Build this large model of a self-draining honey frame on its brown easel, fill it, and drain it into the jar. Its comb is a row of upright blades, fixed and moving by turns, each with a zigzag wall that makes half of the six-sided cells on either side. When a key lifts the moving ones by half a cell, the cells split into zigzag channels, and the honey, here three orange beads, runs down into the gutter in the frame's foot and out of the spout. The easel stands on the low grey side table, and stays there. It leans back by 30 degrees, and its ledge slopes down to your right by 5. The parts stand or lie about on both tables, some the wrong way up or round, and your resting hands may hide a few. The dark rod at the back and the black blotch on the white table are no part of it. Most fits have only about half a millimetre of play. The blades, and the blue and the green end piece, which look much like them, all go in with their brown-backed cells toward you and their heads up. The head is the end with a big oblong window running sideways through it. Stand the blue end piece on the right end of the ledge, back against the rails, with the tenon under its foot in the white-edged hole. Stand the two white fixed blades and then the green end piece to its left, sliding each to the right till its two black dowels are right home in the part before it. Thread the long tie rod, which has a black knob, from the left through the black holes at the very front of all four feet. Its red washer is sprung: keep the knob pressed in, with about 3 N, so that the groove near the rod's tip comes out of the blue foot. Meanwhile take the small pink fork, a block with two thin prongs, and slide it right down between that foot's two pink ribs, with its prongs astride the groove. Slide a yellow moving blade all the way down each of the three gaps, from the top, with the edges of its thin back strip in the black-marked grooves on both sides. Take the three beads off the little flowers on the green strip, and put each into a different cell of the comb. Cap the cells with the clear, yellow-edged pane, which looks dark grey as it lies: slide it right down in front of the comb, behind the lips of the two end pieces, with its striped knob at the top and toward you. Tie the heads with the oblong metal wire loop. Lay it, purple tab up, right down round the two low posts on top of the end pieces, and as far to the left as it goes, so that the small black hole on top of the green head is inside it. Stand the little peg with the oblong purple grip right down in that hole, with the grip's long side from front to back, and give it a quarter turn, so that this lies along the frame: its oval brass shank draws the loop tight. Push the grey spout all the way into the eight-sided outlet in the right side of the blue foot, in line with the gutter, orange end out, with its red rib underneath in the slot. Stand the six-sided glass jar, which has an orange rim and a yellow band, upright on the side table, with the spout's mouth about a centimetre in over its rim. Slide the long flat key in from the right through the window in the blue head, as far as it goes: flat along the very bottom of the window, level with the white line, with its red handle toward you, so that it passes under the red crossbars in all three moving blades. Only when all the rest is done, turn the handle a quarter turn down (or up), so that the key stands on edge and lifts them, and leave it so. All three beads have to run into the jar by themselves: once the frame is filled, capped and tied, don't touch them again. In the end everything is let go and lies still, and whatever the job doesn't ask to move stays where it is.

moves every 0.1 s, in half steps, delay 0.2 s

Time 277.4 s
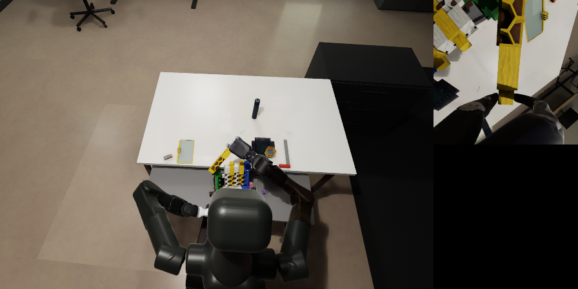C558 R526758401471576558420447529018e603759335 L516812347562514577568537437000e424755336

L443508510e440516444
L445512520502502502500e444528436
L439514524502508504500
L428518531502508504500
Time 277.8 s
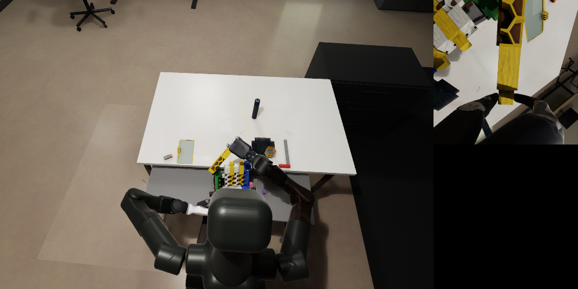C558 R526758401471576558420447529018e603759335 L505813349568514572564535432000e413758327

L449512521e470536444
L463516523500500504500
L473518522501506508500
L476512530502506506500
